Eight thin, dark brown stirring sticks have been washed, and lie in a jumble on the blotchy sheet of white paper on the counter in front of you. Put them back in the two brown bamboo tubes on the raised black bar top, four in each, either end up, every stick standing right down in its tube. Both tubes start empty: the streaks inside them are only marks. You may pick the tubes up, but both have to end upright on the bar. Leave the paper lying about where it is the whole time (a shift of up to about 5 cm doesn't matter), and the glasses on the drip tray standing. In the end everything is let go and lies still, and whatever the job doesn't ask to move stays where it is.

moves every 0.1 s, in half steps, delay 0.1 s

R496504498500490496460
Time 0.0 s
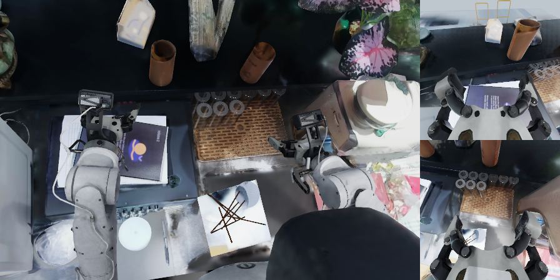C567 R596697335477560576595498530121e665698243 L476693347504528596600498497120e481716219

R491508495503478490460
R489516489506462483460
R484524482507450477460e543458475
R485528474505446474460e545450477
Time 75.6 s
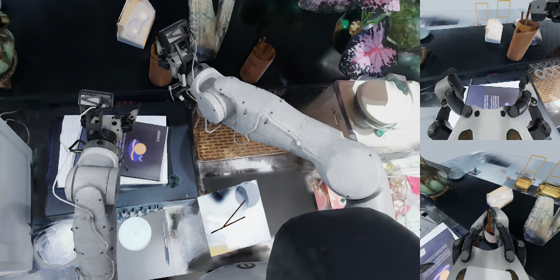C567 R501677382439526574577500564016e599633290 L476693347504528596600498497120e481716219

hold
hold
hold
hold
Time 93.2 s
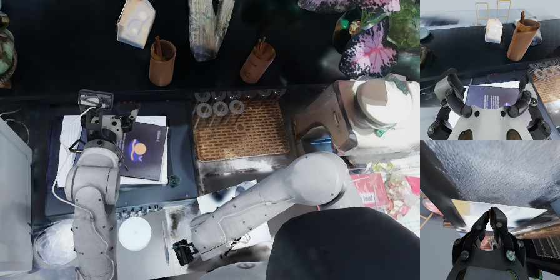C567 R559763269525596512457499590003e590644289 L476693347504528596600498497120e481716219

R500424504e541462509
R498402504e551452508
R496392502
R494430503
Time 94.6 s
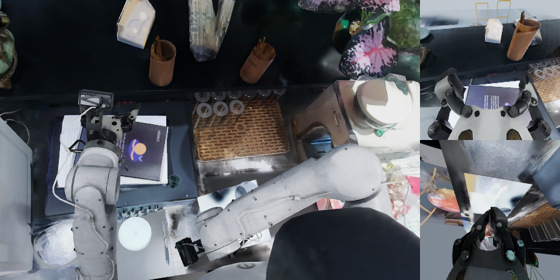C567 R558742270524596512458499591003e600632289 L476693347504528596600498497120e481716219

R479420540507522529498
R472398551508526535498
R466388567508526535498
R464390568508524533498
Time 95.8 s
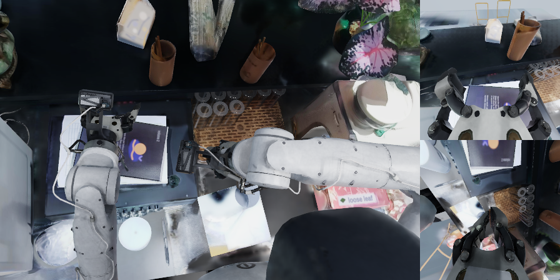C567 R537685311470591528516476596003e633620283 L476693347504528596600498497120e481716219

R455418594507522529498e488516513
R453424593505522529498
R451428595505522529498
R451430597505524529498
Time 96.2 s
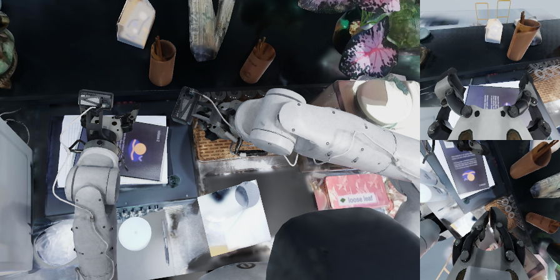C567 R527668331457582538536477590003e630621285 L476693347504528596600498497120e481716219

R450436601505524529498
R450440603507522529498e451526521
R450448605507522529498e445532522
R446454605504524533498
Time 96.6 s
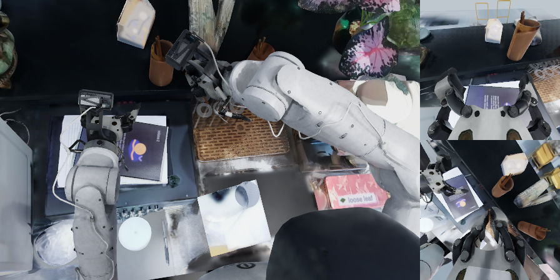C567 R517655352449570550554482582003e620624288 L476693347504528596600498497120e481716219

R446462609504524533498
R445470613505524531498
R452484601505522529498
R458492586505520525498
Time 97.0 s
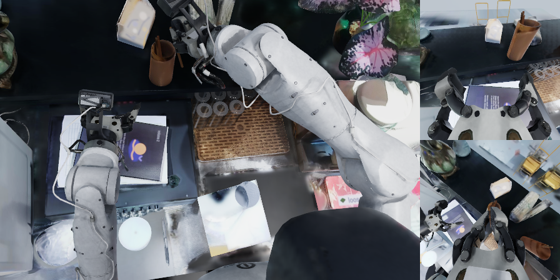C567 R508648371444557560569491572003e607629289 L476693347504528596600498497120e481716219

R469502565502516518498
R475504547500512514498
R485504528501508508498
R492506517501504506498
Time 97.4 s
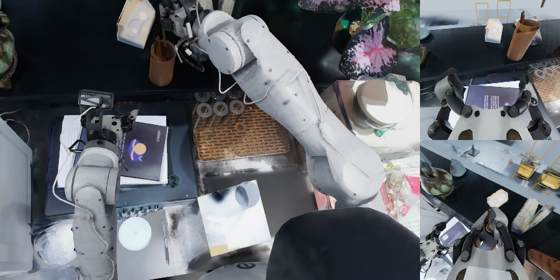C567 R501647384444548568577499564003e594633288 L476693347504528596600498497120e481716219

R495504508
R500504502
hold
hold
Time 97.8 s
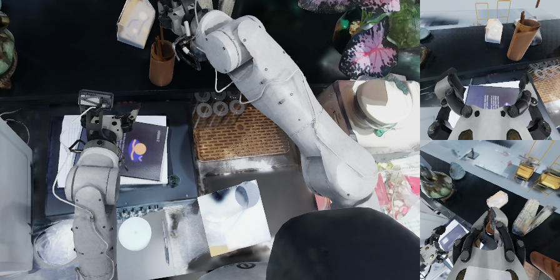C567 R501648385444547568577500564003e592634288 L476693347504528596600498497120e481716219

hold
hold
R500520500
R500538498
R503566494
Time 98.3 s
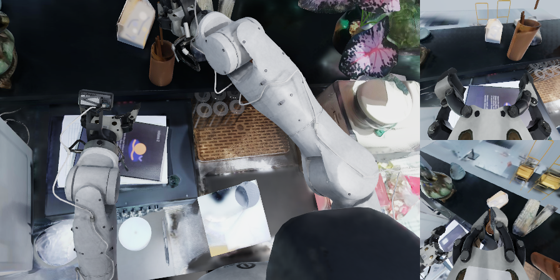C567 R501650385444546568577500564003e594636289 L476693347504528596600498497120e481716219

R505580492
R507588491
R507588491
R505578492
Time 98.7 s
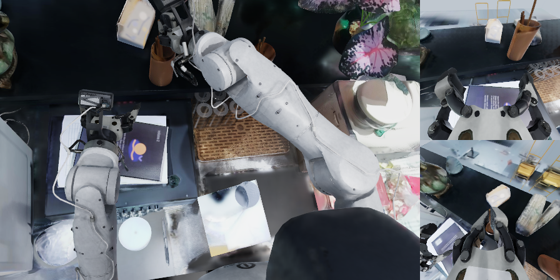C567 R502665384443546569577500564003e600642292 L476693347504528596600498497120e481716219

R505568492
R503550494
R503538494
R502524496
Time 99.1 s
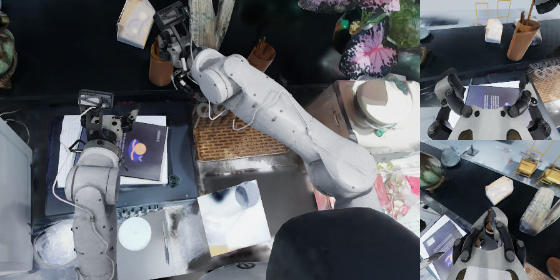C567 R503676383443546568577500564003e602647293 L476693347504528596600498497120e481716219

R502516498
R502508500498500498517
R500504500498500498517
R498502500500500498514e498510500
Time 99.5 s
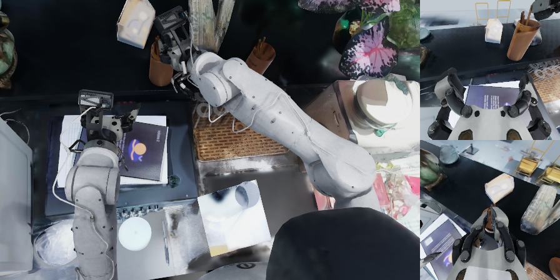C567 R503677383444547568577500564011e603648293 L476693347504528596600498497120e481716219

Re500512500
R498502498
hold
hold
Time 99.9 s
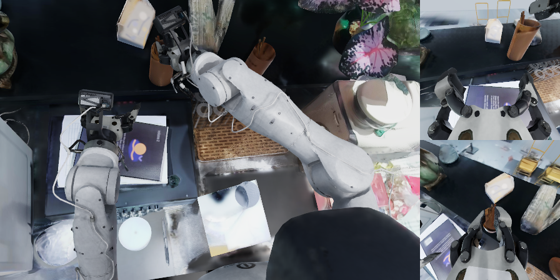C567 R503678383444547568577500564019e602649293 L476693347504528596600498497120e481716219

hold
hold
hold
hold
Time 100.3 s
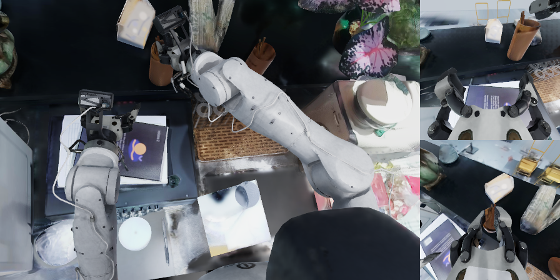C567 R503677383444547568577499564019e603649293 L476693347504528596600498497120e481716219

R510488487
R521472474
R546456449
R565452425
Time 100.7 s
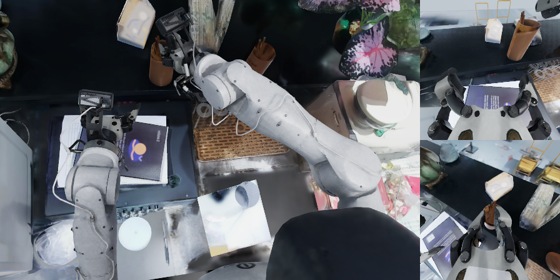C567 R507674377445548568578499563019e612647293 L476693347504528596600498497120e481716219

R574462412
R575472408
R563484421e589510482
R552490435e568514482
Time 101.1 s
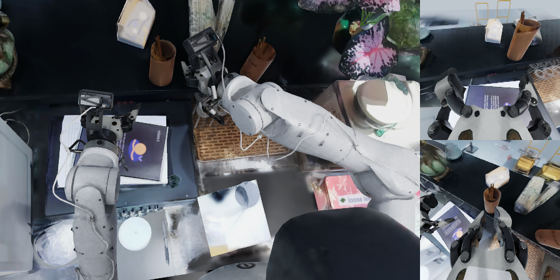C567 R522668360445548568577499563019e631645291 L476693347504528596600498497120e481716219

R533498457
R523500474
R511500489
R504500496
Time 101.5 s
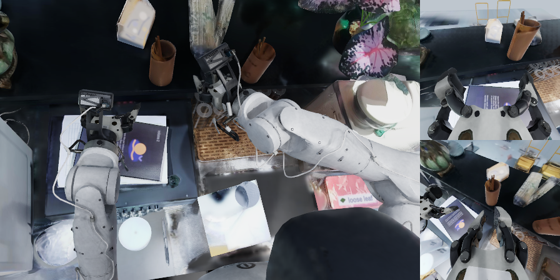C567 R527668354444548568577499564019e638647289 L476693347504528596600498497120e481716219

hold
hold
hold
hold
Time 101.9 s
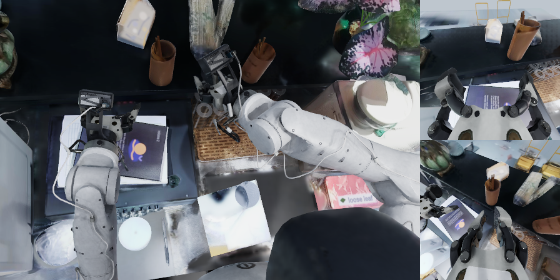C567 R527668354444548568577499564019e639647289 L476693347504528596600498497120e481716219

hold
hold
hold
hold
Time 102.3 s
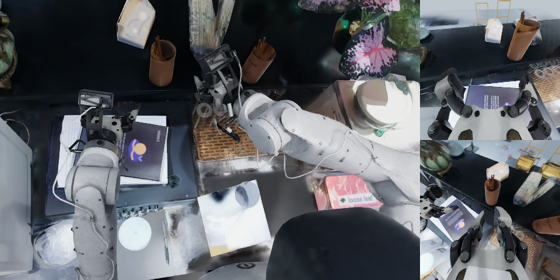C567 R527668354444547568577499564019e639647289 L476693347504528596600498497120e481716219

hold
hold
hold
hold
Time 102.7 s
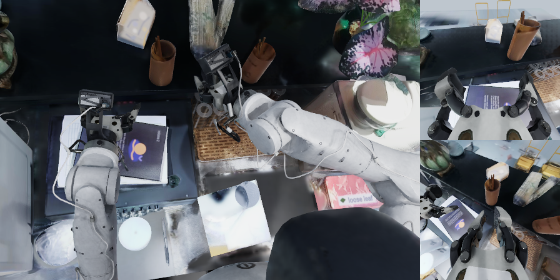C567 R527668354444547568577499564019e639647289 L476693347504528596600498497120e481716219

done
